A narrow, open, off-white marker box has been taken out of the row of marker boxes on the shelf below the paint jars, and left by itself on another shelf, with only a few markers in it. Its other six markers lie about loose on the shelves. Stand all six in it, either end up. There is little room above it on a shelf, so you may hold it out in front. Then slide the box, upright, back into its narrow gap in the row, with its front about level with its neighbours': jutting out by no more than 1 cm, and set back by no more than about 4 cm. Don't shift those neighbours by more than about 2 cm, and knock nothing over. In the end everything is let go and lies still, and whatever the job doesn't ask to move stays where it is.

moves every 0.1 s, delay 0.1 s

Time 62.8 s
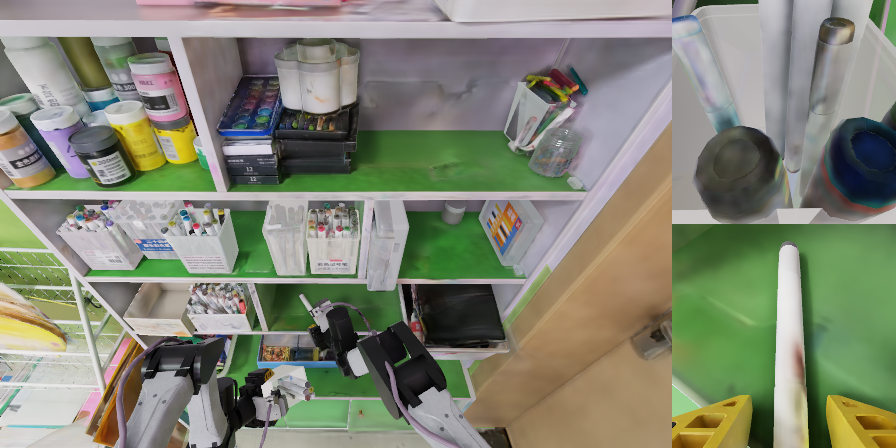C543 R487717370454556569583500555037 L459729326553556564525562426076

R501503498
R502503498
R502503498
R501503498
R502503498
R502503498499501500463
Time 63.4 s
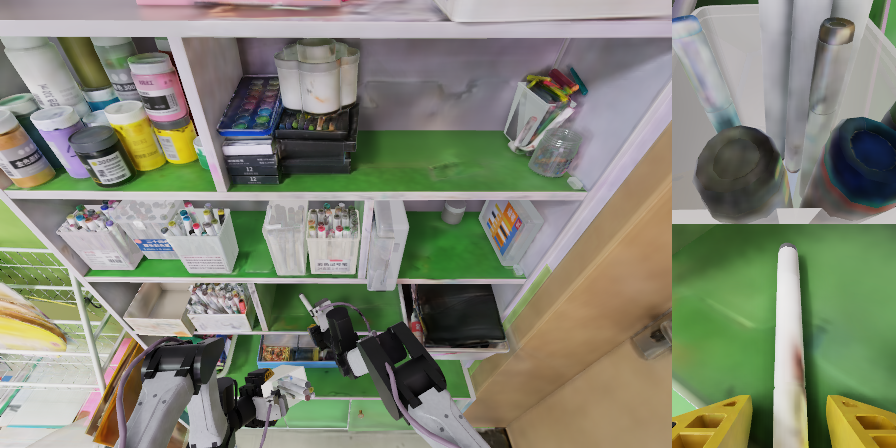C543 R487717370454556569584500555037 L459729326553556564525562426076

R502503498499501500463
R501503497499500500487
R500503497499499500487
R500503497499499500487
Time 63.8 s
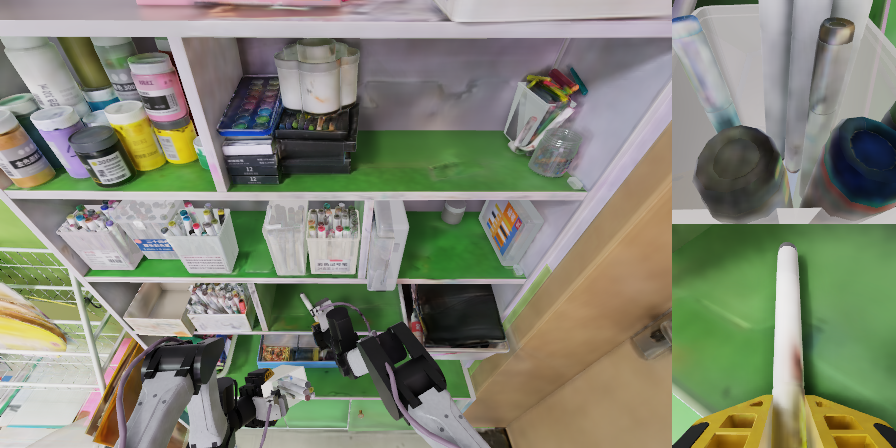C543 R488717370455556570584500554014 L459729326553556564525562426076

R500503497
R500503498
R501486498505500503490
R501468498510500506490
R505469489504499503490
R506470488497499500490
R504459483492498501490
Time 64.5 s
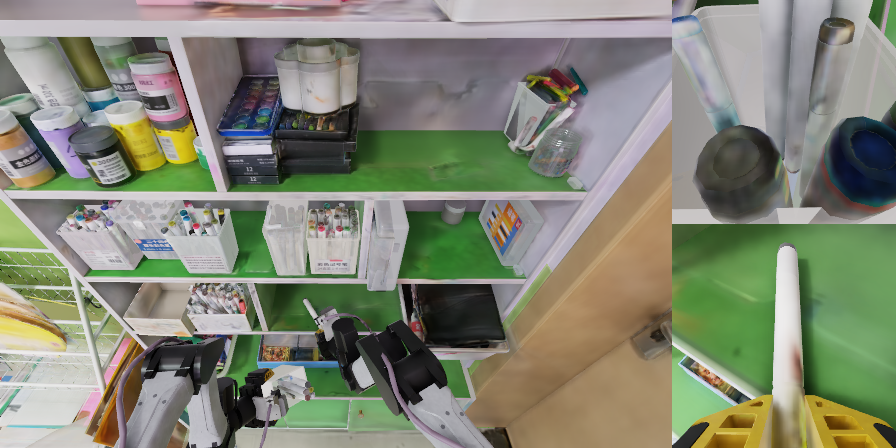C543 R491717363455555570584501554014 L459729326553556564525562426076

R502449477490497503490
R500442467483496505490
R498437461478495506490
R496431452473494507490
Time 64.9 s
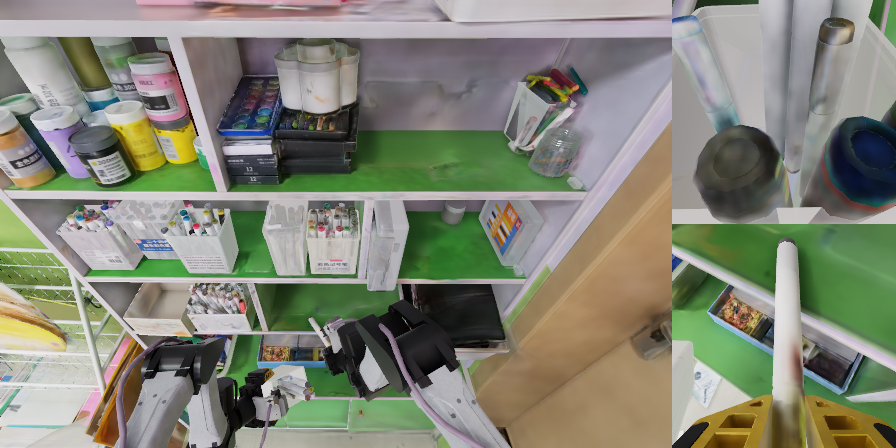C543 R497712346456572554584510554014 L459729326553556564525562426076

R496428447470493509490
R493430452471493510490
R490433460473494511490
R488441470476495512490
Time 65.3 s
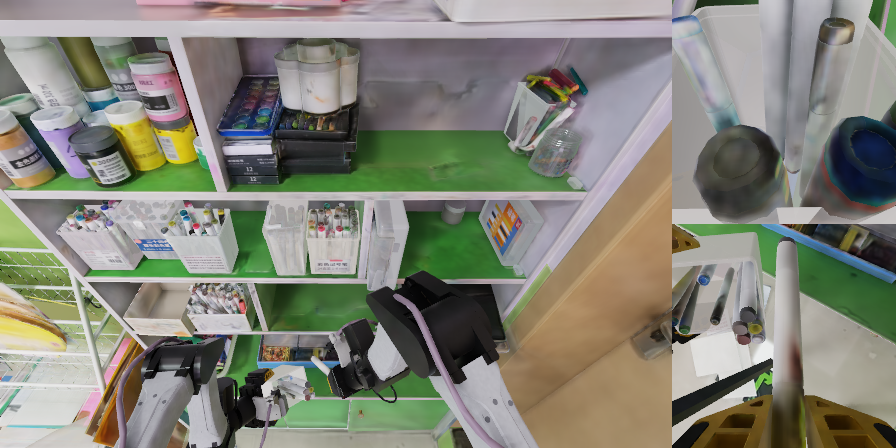C543 R501700320456589514582533548014 L459729326553556564525562426076

R489448475477495511490
R486458487482496511490
R481465501487497511490
R472474523497498512490
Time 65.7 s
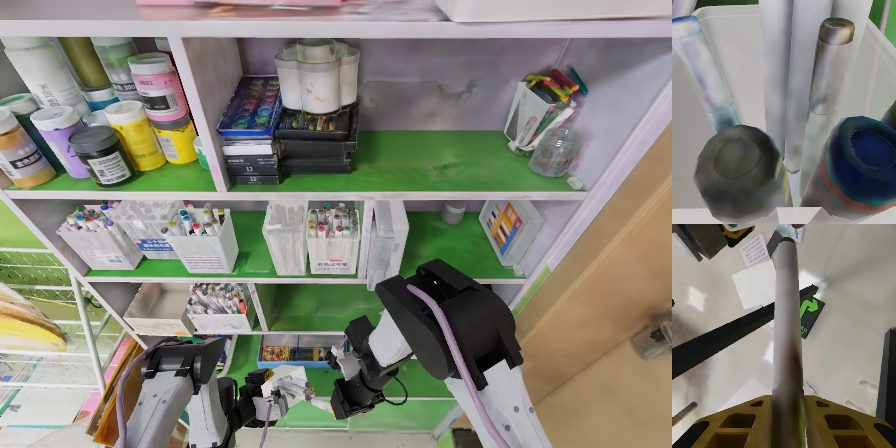C543 R503692302456587479581548534014 L459729326553556564525562426076

R468485531503498512490
R470498528504498509490
R474506520502499506490
R479501515502499505490
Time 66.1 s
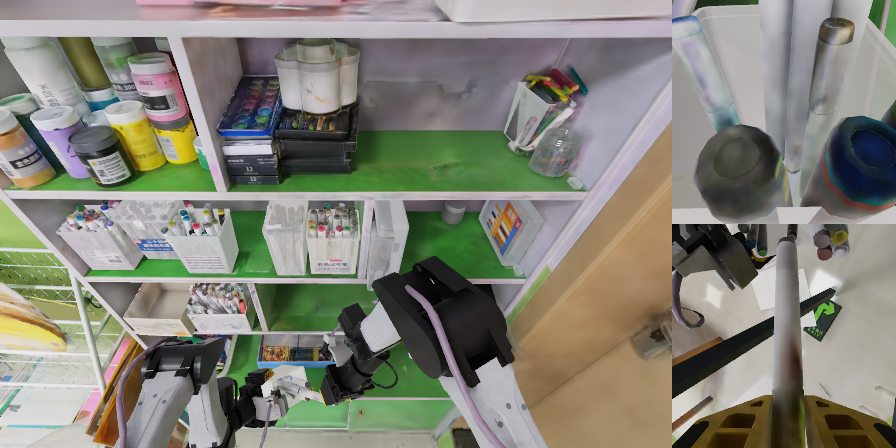C543 R497692308451584477577554533014 L459729326553556564525562426076

R483493514503499505490
R487487515504499506490
R488486515505499506490
R488487514504499506490
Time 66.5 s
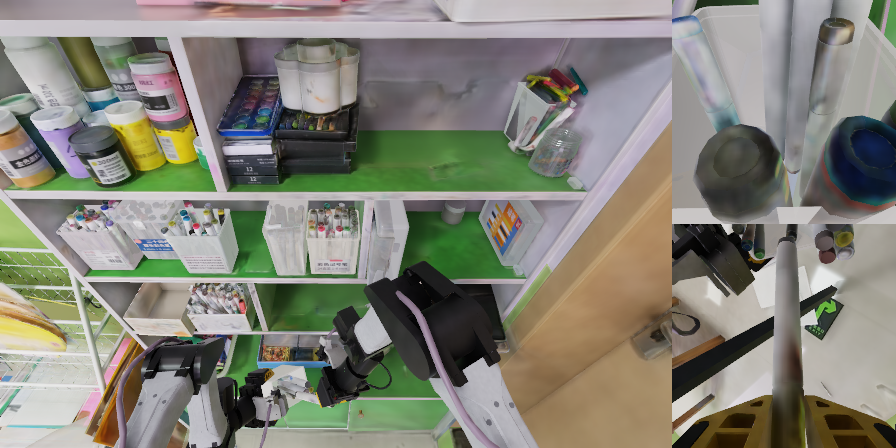C543 R495694307451584476578554532014 L459729326553556564525562426076

R489487514504499505490
R490487513504499505490
R493490510504500504490
R495491507503500502490
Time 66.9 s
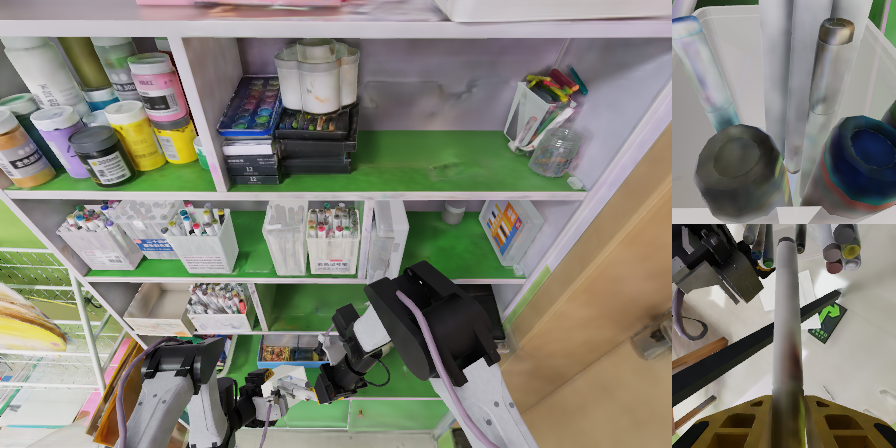C543 R493693309449583476576556533014 L459729326553556564525562426076

R496492507503500502490
R497492507
R497492506
R498494505
